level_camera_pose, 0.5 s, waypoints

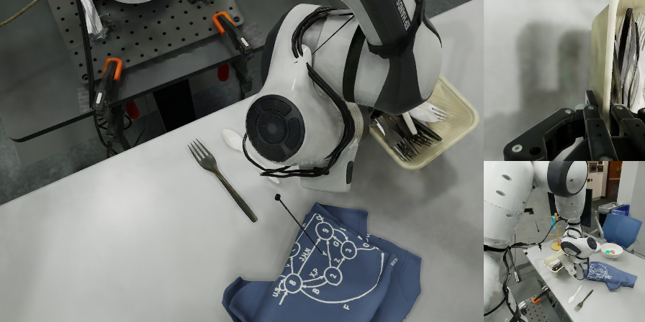R 204 734 331, 50 78 37, 63 -62 47, 10. Camera 808, 0 94 34, 100 0 0
R551684333550578537563438547010

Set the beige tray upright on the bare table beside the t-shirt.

R564692336546582533568443547011
